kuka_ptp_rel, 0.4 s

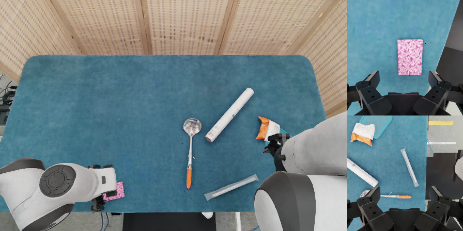R joints 1 -41 1 -153 0 112 44, 329 -243 322, 1 -1 -100, -100 -5 -1, 85. L joints -57 -38 81 -173 74 139 -19, 266 252 72, 0 2 -100, -96 -28 0, 85. Camera 243 -3 873, 37 2 -93, 6 -100 0

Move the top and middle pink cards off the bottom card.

L: PTP_REL {A1 -0.81, A2 -1.12, A3 1.16, A4 0.08, A5 0.73, A6 -1.06, A7 -0.37}
